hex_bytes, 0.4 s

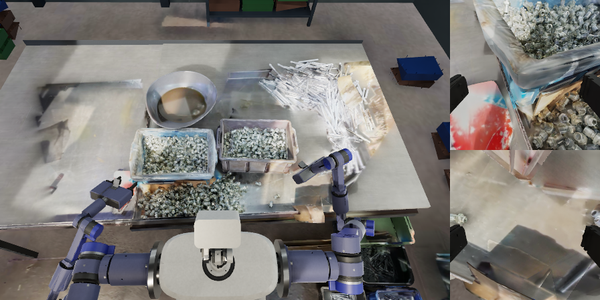R 386 1180 582, -8 95 30, 83 -10 55, 82. L -445 1156 527, 33 50 80, 93 -6 -35, 82. Camera 1334, 1 85 52, 100 -1 0

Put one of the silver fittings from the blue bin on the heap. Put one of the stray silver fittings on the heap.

9185A18307ED6F7909000B0C83FA4272E5D26A5000
